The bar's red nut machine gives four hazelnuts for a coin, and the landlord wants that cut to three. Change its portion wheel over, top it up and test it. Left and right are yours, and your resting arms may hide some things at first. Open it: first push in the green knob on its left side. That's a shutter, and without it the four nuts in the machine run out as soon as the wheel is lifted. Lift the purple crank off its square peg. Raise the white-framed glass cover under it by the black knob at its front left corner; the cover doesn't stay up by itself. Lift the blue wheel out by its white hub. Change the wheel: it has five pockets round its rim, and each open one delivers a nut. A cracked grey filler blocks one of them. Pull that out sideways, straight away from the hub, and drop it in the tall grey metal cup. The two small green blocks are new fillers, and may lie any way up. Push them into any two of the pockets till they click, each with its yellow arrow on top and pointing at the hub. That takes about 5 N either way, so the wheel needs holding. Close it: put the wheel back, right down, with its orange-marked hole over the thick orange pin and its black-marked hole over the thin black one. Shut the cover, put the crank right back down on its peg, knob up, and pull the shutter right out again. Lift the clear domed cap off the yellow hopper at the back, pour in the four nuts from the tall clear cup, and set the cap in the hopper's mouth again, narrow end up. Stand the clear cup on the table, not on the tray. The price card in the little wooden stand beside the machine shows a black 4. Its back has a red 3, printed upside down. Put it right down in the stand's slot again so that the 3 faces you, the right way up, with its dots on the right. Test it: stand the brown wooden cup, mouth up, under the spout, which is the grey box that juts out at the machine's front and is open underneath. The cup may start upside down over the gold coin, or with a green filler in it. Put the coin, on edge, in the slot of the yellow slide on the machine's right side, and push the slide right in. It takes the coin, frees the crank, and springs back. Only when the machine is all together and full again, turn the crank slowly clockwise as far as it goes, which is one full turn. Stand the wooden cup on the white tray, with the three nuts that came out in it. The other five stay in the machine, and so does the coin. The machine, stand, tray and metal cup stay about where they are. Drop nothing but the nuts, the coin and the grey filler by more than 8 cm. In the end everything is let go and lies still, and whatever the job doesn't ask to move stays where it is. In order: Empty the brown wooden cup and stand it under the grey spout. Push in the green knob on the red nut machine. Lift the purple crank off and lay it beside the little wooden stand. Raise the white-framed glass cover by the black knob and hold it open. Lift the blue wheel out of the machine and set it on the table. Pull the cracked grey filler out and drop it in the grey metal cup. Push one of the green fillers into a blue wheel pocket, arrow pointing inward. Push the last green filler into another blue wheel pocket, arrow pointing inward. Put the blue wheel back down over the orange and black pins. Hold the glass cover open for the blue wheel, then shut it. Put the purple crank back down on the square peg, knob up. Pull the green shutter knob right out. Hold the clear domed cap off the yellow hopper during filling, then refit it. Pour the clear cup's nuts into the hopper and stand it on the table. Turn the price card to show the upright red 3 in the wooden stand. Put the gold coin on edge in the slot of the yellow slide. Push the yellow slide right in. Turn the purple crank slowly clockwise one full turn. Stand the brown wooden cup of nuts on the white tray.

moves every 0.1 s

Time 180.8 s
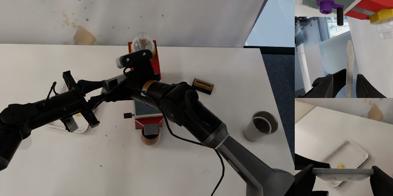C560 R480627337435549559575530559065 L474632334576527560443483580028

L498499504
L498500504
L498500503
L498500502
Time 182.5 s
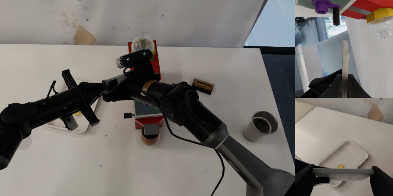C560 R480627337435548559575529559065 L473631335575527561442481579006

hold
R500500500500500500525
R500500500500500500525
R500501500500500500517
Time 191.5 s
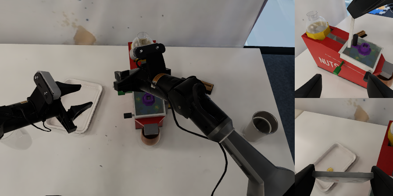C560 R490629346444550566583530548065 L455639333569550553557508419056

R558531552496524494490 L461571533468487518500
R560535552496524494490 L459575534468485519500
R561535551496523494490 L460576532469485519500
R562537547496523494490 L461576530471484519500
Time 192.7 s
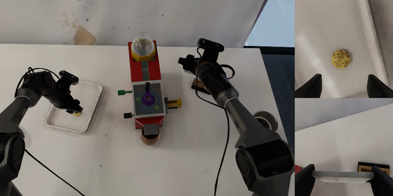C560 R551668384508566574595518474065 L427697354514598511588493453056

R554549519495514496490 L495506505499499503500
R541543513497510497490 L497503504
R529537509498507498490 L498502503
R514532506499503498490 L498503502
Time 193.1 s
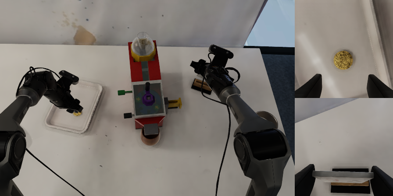C560 R564681387519569570591515461065 L427697355513599511589494454056

R505530503 L498503502
R501521502 L498502501
R500513501
R500506501
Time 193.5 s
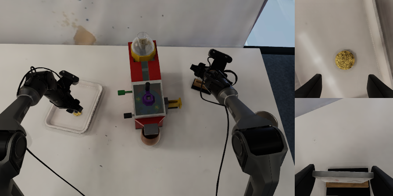C560 R565686388519569570591515460065 L426698355512599511588495453056

R500505500
R500505500
R500505500
R500505500
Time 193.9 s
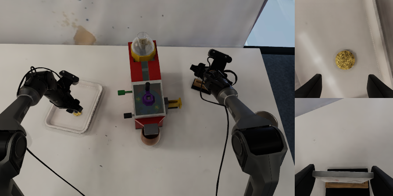C560 R565686388520568570591514461065 L426698355511599511588495453056

R500504499
R500502499
hold
hold
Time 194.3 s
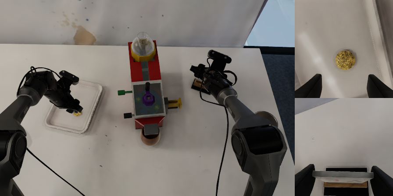C560 R565687388520569570591513461065 L426698355511599511588495453056

hold
R499502502 L501508502
R499504503 L502517503
R499505503 L503525504
R500505503499500500490 L503528502
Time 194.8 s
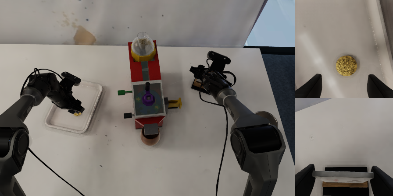C560 R565689388520569569591513461065 L426703356511599511588496453056

R499504503 L503526500
R499504503 L503523500
R499502502 L503515500
R499502502 L503508499
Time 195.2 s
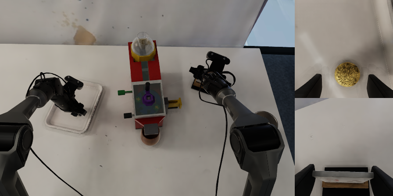C560 R565690388520570569591512462065 L427709357510599511588496453056

R500501501 L502503498
R500501501 L502502497
L502502497
L502502497
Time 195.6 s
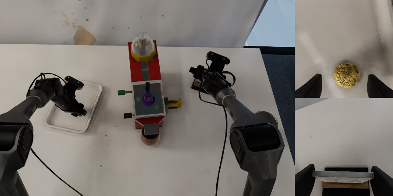C560 R565690388520570569592512462065 L427709357510599511589496454056

L502501498
hold
R500497501
R500497501
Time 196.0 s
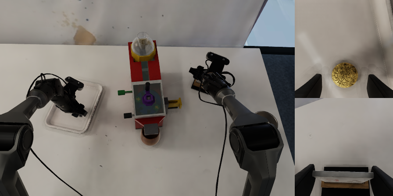C560 R565691389520570569591512461065 L427710356511599511589495454056

R500497501
hold
hold
hold
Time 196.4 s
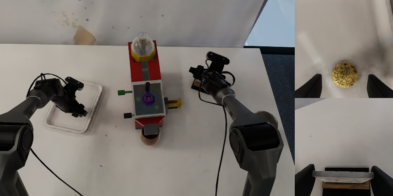C560 R565691389520570569591512461065 L427710356511599511589495454056

hold
R503500498 L500502501
R505500496502499500490 L501505501
R504501496502499498490 L501507502
R503502497501499496490 L502509502
R499503499498499493490 L502509502
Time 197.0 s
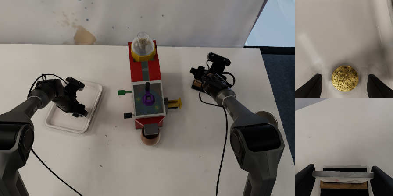C560 R566691388521568570591512461065 L428711357511599511588495454056

R496504500496499490490 L502509502
R497507500496499490490 L501506502
R496509500497498492490 L500504502
R499511500498499494490 L500502501
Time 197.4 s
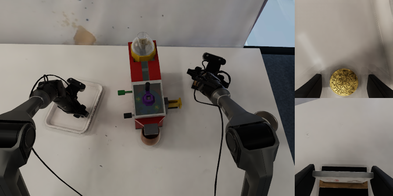C560 R564692389525569568592504461065 L428713357511599511588495453056

R500511500498499496490 L500501502
R500508500
R500504500
R500502500
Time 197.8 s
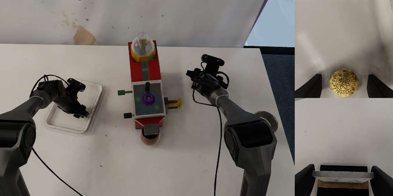C560 R564694389526569567592503462065 L428713357511599511588495454056

hold
hold
hold
hold
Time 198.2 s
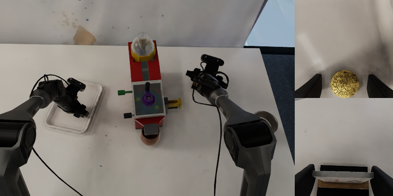C560 R564695389526569568593502462065 L428713358511599511588495453056

hold
hold
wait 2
R500501499 L500502499
R501502499 L500504499
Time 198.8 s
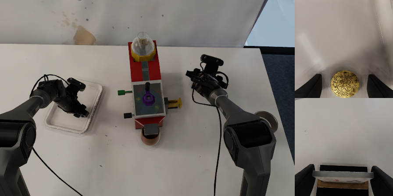C560 R564695389526569568593502462065 L428713358511599511588495454056

R500502499500500500523 L500504499
R500502499500500500523 L500503499
R500503499500500500515 L500503499
R500503499 L500503499
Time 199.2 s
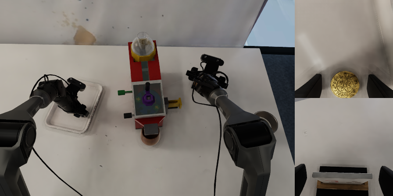C560 R564694389527568568592502462086 L428713358511599511588495454056

R500503498 L500503499
R500504498 L500503499
R500504498 L500503499
R497488490 L500503498500500500472
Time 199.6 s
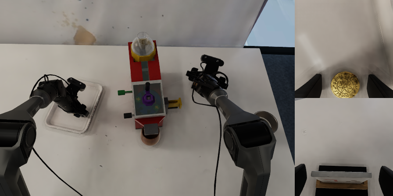C560 R564695388527569568592501462087 L428713358511599512588495454050

R494472482 L500503498500500500472
R492464480 L500503497499500500484
R493462482 L500503496
R496476488 L500502496
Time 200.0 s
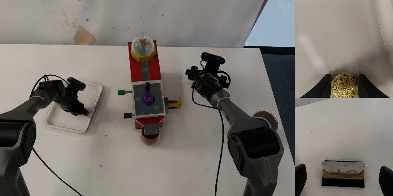C560 R562685384527568568593502462087 L428713359511599513589496454033

R498489493 L500502497
R500496496 L500502497499500500506
R500498497 L500502497
R500497498 L500502497
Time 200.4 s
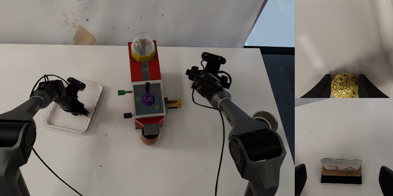C560 R562684382527569567592501462087 L428713359511599513589496454033

R500496499 L500502497
R500496499 L500502497
R500498500 L500502497
L500502497
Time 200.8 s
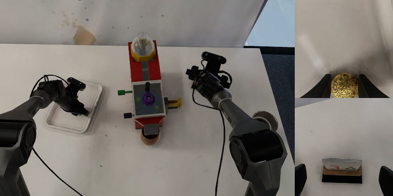C560 R562683382527569568592502462087 L428713359511599513589496454033

L500502497
L500502497
R492494494499497501460 L500488497
R483489488498494502460 L500474497
R468479478496488504460 L509464497504502502500
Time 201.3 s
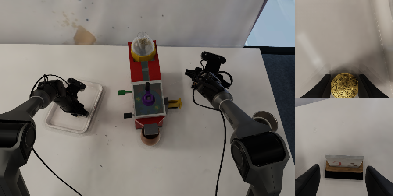C560 R559681380523570568594502465047 L429712357512599510588494454033

R457473470495484506464 L516454500510503504500
R448468463495479507477 L532450502521507506500
R443467458495477508491 L543452500528509506500
R442467456495474508500 L555450498535514504500
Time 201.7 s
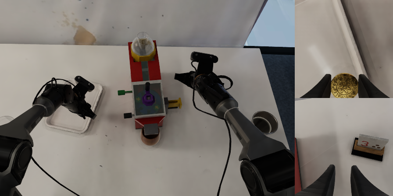C560 R545671370505574567598508483018 L438701354509597523585505447033

R441467454495473509500 L562445497540518502500
R442467453495472510500 L564440496542522497500
R442467452496471511500 L565437495542525493500
R443467451497471512500 L563435493540528489500
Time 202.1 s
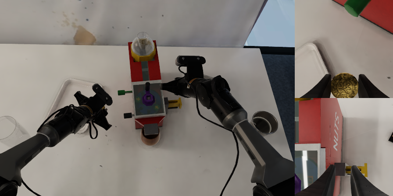C560 R525658353474576559596521516018 L460686350522577559569531434033

R443466452498470513500 L563434491537531488500
R449468457499472513500 L562432487533534486500
R454469461500475513500 L561431484530536485500
R463473469501479511500 L556435480525536486500
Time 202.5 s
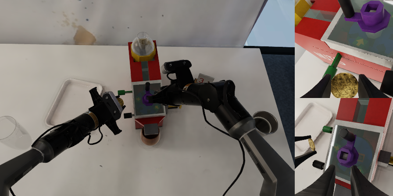C560 R509649339447572545584534543018 L480669346555550566547547425033

R470476475501483510500 L549439479522535488500
R479482484501488507500 L536447483517528490500
R484486489501492505500 L527451486514523492500
R490490495502495503500 L518462491510516494500
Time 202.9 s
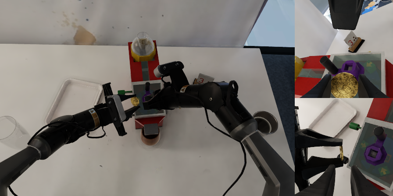C560 R503645333437569537574540553018 L492656340579534552528555421033

R494492499502498502500 L512470494507512496500
R497494501 L506479499505506497500
R497494502 L502485502503503498500
R497494502 L500488503502501498500
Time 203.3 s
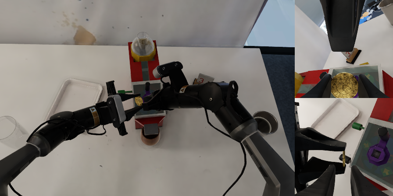C560 R503644332436568536574540555018 L495653338583531546523557421033

R498495502 L499488503
R498496502 L499487503503500498500
R499497502 L499487504503500498500
R499498502 L499489503
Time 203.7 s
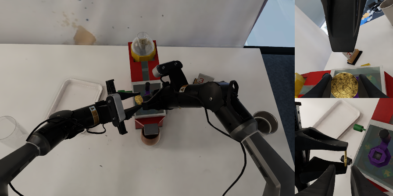C560 R502643332436567536573540555018 L495652339583530546523557421033

L499492502
L499496500
L500497499
L500498499
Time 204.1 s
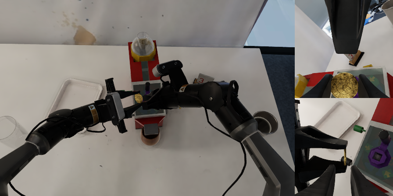C560 R502643333436567537573540555018 L495650339584529547524558422033

hold
hold
hold
hold
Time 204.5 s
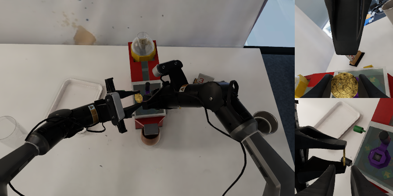C560 R502643333436567537573540555018 L495650339584528547524558422033

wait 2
R495506504500498501500
R490511508500497502500
R485516510
R483519511
